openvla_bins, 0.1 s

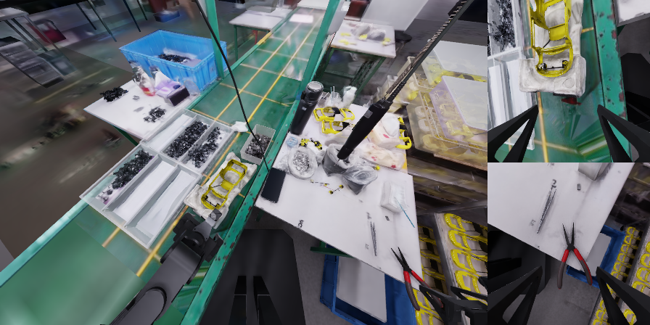R 550 359 380, 4 4 100, 100 0 -4, 84. L -132 216 456, 0 3 100, 79 62 -2, 93. Base. Camera 599, -1 -51 -86

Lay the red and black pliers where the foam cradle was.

129 125 132 132 129 130 217 128 128 128 128 128 128 240 128 128 128
